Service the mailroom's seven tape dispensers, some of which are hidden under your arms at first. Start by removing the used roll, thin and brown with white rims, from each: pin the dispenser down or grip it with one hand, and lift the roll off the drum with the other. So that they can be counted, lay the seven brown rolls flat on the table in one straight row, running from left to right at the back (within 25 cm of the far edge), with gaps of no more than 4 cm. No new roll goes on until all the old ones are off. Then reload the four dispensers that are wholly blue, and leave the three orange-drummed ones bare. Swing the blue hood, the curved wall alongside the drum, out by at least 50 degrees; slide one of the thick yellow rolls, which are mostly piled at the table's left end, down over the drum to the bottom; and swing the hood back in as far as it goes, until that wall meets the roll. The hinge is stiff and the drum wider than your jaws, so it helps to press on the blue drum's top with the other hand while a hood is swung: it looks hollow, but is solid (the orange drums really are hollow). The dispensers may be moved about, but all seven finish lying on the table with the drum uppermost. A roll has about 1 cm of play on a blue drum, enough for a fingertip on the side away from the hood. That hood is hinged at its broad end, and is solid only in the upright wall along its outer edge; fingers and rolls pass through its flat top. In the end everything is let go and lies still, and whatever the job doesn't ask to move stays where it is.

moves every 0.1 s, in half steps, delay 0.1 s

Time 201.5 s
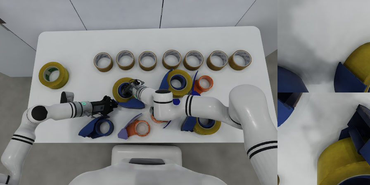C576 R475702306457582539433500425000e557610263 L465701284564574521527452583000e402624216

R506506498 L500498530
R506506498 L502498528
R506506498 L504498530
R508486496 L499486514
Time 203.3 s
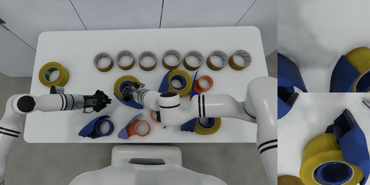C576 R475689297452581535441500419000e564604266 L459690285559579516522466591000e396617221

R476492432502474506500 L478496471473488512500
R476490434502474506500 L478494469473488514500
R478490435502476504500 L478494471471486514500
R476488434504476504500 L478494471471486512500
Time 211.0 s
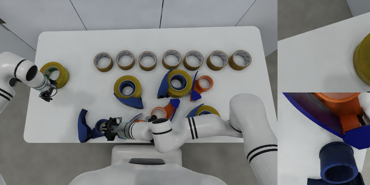C576 R453691257432573506492500400000e560616258 L391693298474596505528503596046e396598245

L457508541513522523500
L474508524507514512500
L481508517505510510500
L475506520507512512500
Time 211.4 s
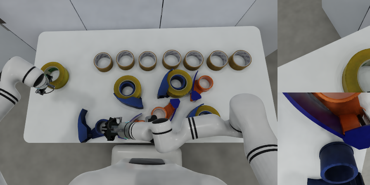C576 R453691257432573506492500400000e560616258 L383693306462591516540500592046e396599245

L477506519505512510500
L483506513504508508500
L490506507502504506500
L494506506502504504500
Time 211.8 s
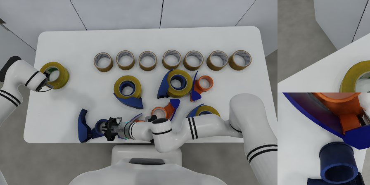C576 R453691257432573506492501400000e560616258 L378693309457587522546500589046e396600245

L491504509504506504500
L490506507504506504500
L492506506502504504500
L494506508502504506500
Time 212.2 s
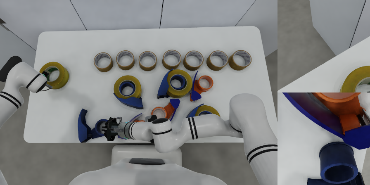C576 R453691257432573506492501400000e560616258 L376694311455585526549500587046e396601244

L494506508504504506500
L498506504
L500506498
L502504498
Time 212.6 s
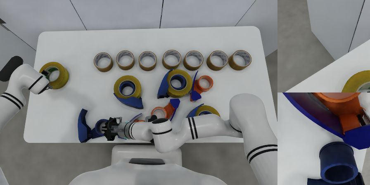C576 R453691257432573506492501400000e560616258 L375694313452583528551500586046e397602244

L502504496
L502504496
L502504498
hold
hold
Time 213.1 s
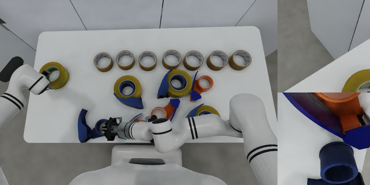C576 R453691257432573506492501400000e560616258 L375694313453583528551500586046e397602244

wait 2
L500510500
L500522498
L502528498
L500524498
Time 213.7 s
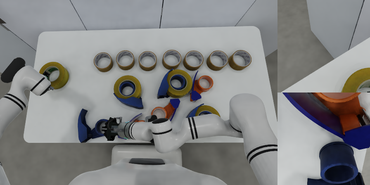C576 R453691257432573506492501400000e560616258 L375697313453583528551500586046e398603244

L500516500
L500514500
L500514500
L502512500
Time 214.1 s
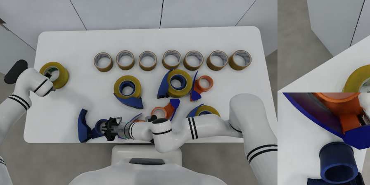C576 R453691257432573506492501400000e560616258 L375701312453583528551500586046e399606244

L502512500
L500512500
L500510500
L500506500498500500460
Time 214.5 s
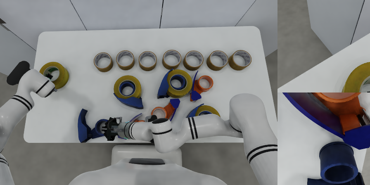C576 R453691257432573506492501400000e560616258 L375703312453583528551500586046e400607244

L502502500498500500460
L502498502500500500466
L502500502500502500473
L502500502500502500473
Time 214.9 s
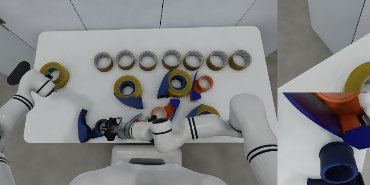C576 R453691257432573506492501400000e560616258 L375704312453584527551501586028e400607245

L502498502500500500473
L502474502
L502452502
L496428508502514500490
L494420506502528500490
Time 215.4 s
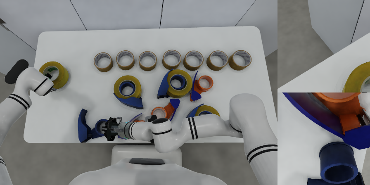C576 R453691257432573506492501400000e560616258 L376698312454584528553501585028e398604244

L490442501502522502490
L496444496502522502490
L512436493502530500490
L506442496504522500490
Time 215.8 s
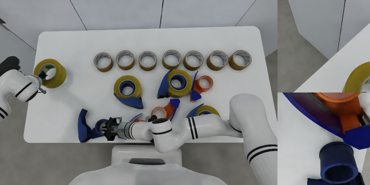C576 R453691257432573506492501400000e560616258 L377687311460584536568501573028e390594237

L515456485502522500490
L538460474502530500490
L548466467502534500490e477472447
L548476463502534502490e481480447
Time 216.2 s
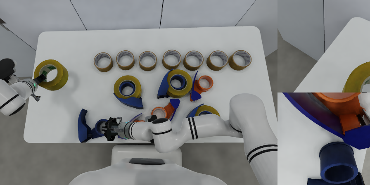C576 R453691257432573506492501400000e560616258 L384678307469584544582500558028e384585229

L551488459500530500490
L555492459500532500490
R504492500 L555494459502534500490
R510482501500500498500 L555500455500534500490
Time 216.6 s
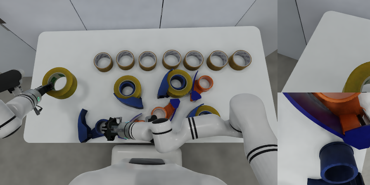C576 R453690257432574506492501400000e561616259 L395676299480584551593500537028e381582220

R516474499498500496500 L555502455500532500490
R518470497498500496500 L555502459500532500490e497500458
R520466497500500494500 L557506457500532500490e499504458
R524464495500500494500 L557506459500530498490
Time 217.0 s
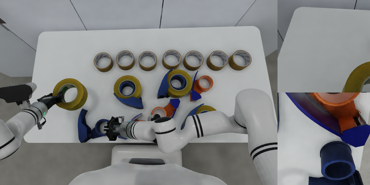C576 R457685257435576506491500400000e562612261 L406676290492584554599501513028e380580212

R522468495498500494500 L561508458500532498490
R524472497e507466518 L557508457500532500490
R522474499500500496500 L557512455500532500490
R526478498500498494500 L557512457500534498490
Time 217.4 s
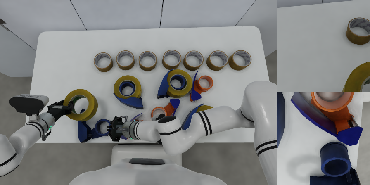C576 R462679256438578506490500400000e564607264 L418678281505584554599501489028e380580206

R526480496500500494500 L559516457500532498490
R524482497 L552516461500530500490e503514478
R514488497 L538510476500518498490
R512494499498500498500 L531506482500514496490
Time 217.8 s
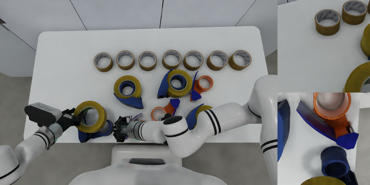C576 R466675256440580506491501400000e566602266 L429682273516584551595501468028e381581203

R512496497 L531506482500518498490
R510494499500500496500 L529508480500516498490
R510496497 L521506487500514500490
R504498498 L514504493500508500490
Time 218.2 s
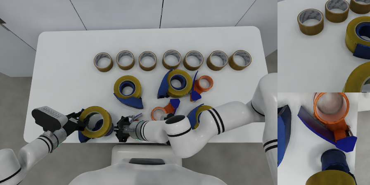C576 R469674256442581506490500400000e567601267 L434683269523584549590500457028e381581202

R506500498 L512502497502506500490e500506496
R506498498 L512502495502506498490
R508498498 L515504491500506498490
R508500498 L512504493500508500490
